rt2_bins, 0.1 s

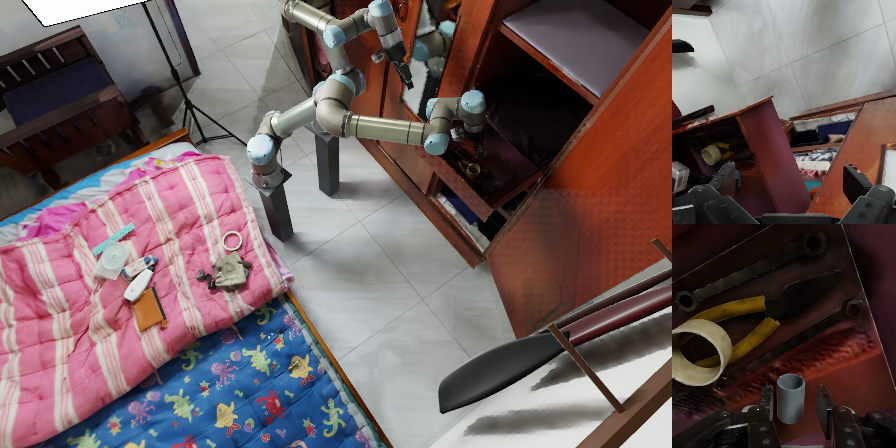R 712 320 495, 22 25 -94, -75 66 0, 39. L 366 286 639, 58 -4 -82, -67 55 -50, 88. Camera 976 -817 1888, -30 33 -89, 75 66 -1

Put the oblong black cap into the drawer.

0 123 121 144 128 128 126 143 128 128 128 128 128 128 1
